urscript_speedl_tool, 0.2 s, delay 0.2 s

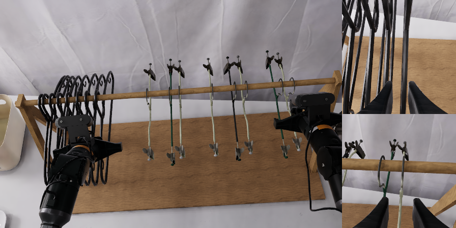R 269 723 498, -7 40 91, 100 0 7, 25. L -259 761 432, -6 73 68, 100 1 8, 16. Camera 1075, -6 83 56, 100 8 0

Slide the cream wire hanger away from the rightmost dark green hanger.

speedl(in_tool([0.000, 0.000, 0.000, 0.00, 0.00, 0.00]), a=5) # right
rq_move(187) # right
speedl(in_tool([0.001, 0.000, -0.002, 0.00, 0.00, 0.00]), a=5) # left
rq_move(215) # left
